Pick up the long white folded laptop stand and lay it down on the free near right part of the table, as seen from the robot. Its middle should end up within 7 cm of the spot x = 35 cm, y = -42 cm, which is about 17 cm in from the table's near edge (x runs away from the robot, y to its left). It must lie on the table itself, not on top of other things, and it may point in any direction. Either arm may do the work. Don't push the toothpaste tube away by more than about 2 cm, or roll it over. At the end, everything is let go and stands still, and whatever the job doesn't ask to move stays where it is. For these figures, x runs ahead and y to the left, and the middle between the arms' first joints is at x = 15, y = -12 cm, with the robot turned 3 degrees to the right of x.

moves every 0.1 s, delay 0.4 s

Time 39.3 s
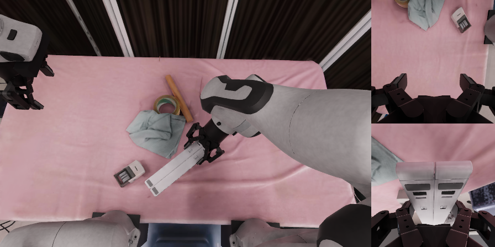C569 R511690292445571456563500423058e560555244 L416624318499600499494499400085e438557201

R539501496
R541501496
R542501496501500498490
R548501495
R539501497
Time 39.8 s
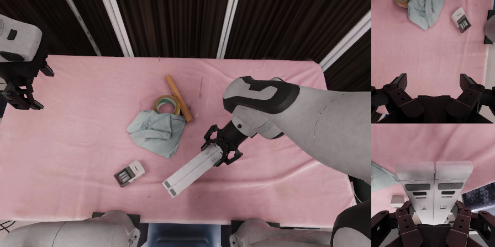C569 R526691291444571456562500421058e563554242 L416624318499600499494499400085e438557201

R541501496
R543501496500499498490
R549502495499499498490
R539501497
R541501497
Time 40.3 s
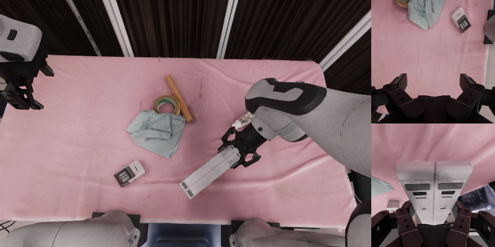C569 R540692289444571458560501420058e567554240 L416624318499600499494499400085e438557201

R544502498499500498490
R547503498
R552503499
R555503500
R548504502499499498490
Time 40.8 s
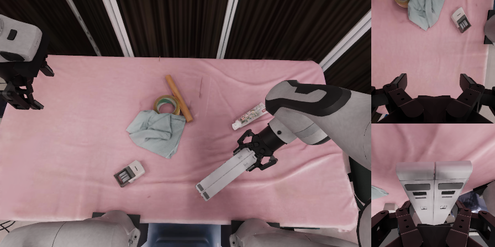C569 R554692287443571459559501420058e570554240 L416624318499600499494499400085e438557201

R550508502
R552511501497499498490
R542511501497498498490
R541516501496498499490
R541520501496498499490
